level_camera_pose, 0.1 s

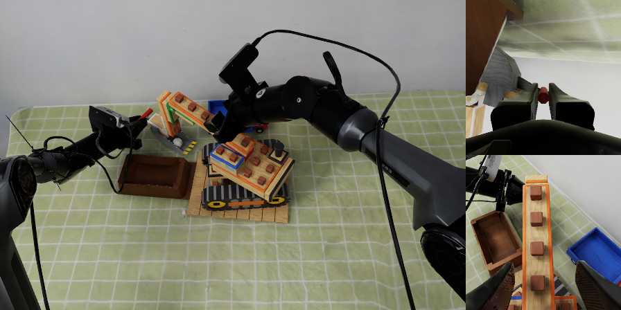R -52 505 414, -63 65 42, 56 2 83, 54. L -267 658 528, 56 33 76, -83 14 55, 12. Camera 711, -4 84 54, 100 5 0
R487626354437565542556502583054 L433664382556533576417514555012

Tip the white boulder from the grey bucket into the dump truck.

R487627353437565543557500582054 L433664382556533576417514555007
